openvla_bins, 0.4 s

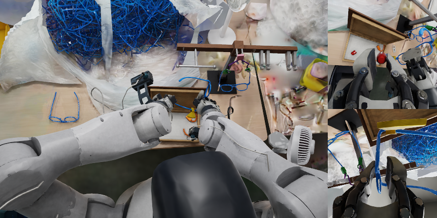R 143 -42 990, -6 -48 88, -93 -29 -23, 17. L 8 -35 919, 19 -32 93, 86 -39 -32, 16. Camera 1144, 0 -34 -94

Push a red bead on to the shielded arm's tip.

128 128 128 128 128 128 0 133 131 136 128 128 122 0
